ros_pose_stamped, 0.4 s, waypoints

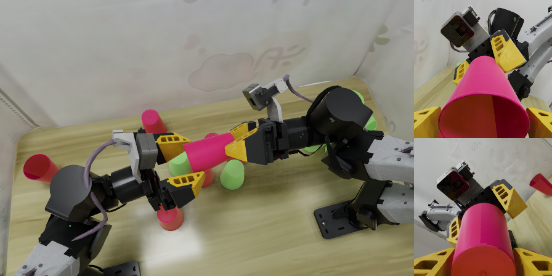R 161 -23 242, 5 100 5, 56 1 -83, 44. L 155 46 236, 11 -99 4, -95 -9 30, 67. Camera -5 61 713, 37 -10 -92, -25 -97 0
right_pose: {position: {x: 0.1614, y: -0.0227, z: 0.2417}, orientation: {x: -0.664, y: -0.186, z: -0.228, w: 0.687}}
right_gripper: {position: 0.0444}
left_pose: {position: {x: 0.1548, y: 0.0461, z: 0.2362}, orientation: {x: 0.581, y: -0.377, z: 0.458, w: 0.557}}
left_gripper: {position: 0.0669}

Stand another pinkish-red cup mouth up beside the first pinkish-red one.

right_pose: {position: {x: 0.1618, y: -0.0227, z: 0.2416}, orientation: {x: -0.665, y: -0.186, z: -0.228, w: 0.687}}
right_gripper: {position: 0.0378}
left_pose: {position: {x: 0.1548, y: 0.0461, z: 0.2362}, orientation: {x: 0.580, y: -0.377, z: 0.459, w: 0.558}}
left_gripper: {position: 0.0485}
